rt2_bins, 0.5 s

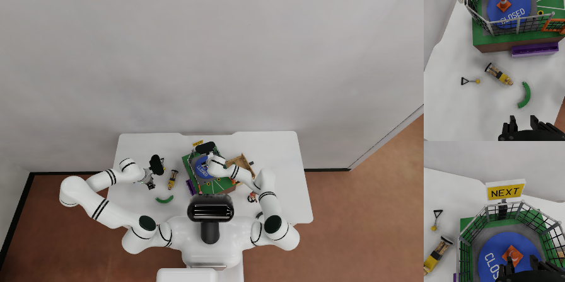R 422 20 182, 42 15 -90, 34 -94 1, 33. L 285 303 254, 18 0 -98, -92 -36 -16, 29. Camera -129 -25 1441, 48 2 -88, -1 -100 -2

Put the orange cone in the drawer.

0 129 130 125 131 127 120 108 128 128 128 128 128 128 126
